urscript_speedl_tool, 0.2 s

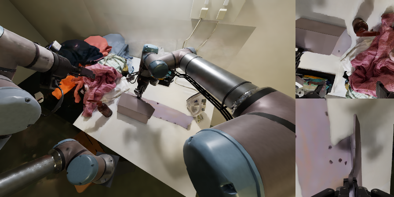R -113 568 384, -33 90 -29, -45 -42 -79, 9. L -334 333 363, 10 87 47, -98 0 20, 88. Camera 757, -8 84 54, 100 10 0

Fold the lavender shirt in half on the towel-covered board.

speedl(in_tool([-0.004, -0.049, 0.006, -0.06, 0.03, 0.03]), a=5) # right
rq_move(255) # right
speedl(in_tool([0.000, 0.000, 0.000, 0.00, 0.00, 0.00]), a=5) # left
rq_move(0) # left
